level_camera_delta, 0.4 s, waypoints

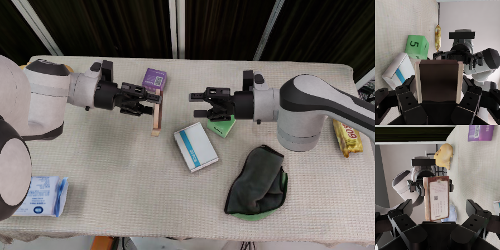R 25 678 319, -98 17 6, 17 98 -6, 85. L -80 690 325, 97 21 -13, 22 -98 1, 68. Camera 843, 1 93 36, 100 -1 0

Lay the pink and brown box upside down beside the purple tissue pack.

R544515503487513458500 L433540382500500556460
